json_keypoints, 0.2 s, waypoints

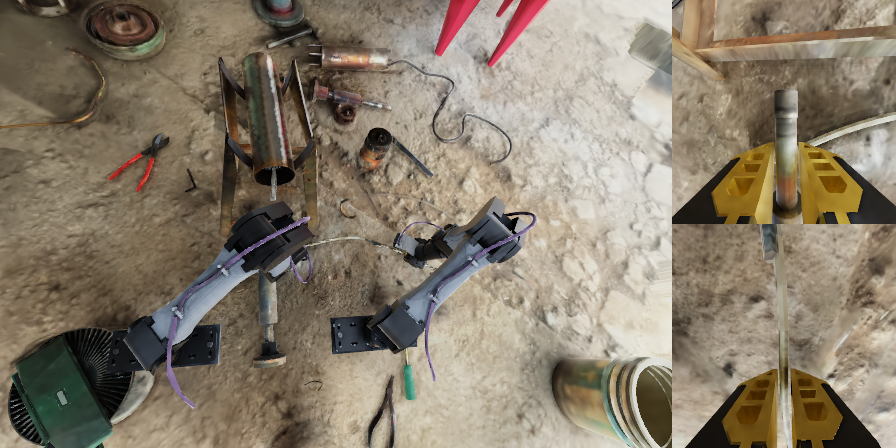R 250 -465 69, 15 13 -98, 87 -49 7, 8. L 256 42 71, 46 20 -87, 6 -98 -19, 19. Camera 18 -3 1025, 34 -19 -92, -6 -98 18
{"right": {"points": [232.2, -480.8, 186.5, 238.1, -458.3, 67.9, 262.8, -472.1, 69.9]}, "left": {"points": [201.8, 17.4, 174.9, 257.7, 22.6, 67.1, 255.2, 60.6, 74.6]}}

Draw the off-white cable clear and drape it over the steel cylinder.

{"right": {"points": [222.3, -576.0, 176.3, 226.2, -549.2, 59.0, 243.3, -559.6, 58.9]}, "left": {"points": [214.8, 9.0, 189.5, 279.2, 23.3, 88.8, 277.2, 42.9, 92.3]}}
